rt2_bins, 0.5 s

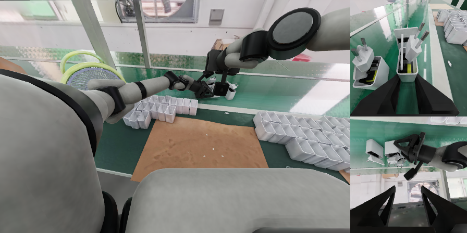R 509 -102 191, 81 -2 -59, 7 100 7, 59. L 575 -136 29, 5 -89 -45, -100 -5 -1, 30. Base. Camera 61 60 375, 70 0 -71, 0 -100 0

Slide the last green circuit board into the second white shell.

0 128 128 128 128 128 128 85 128 127 127 128 129 128 107 128 128 128
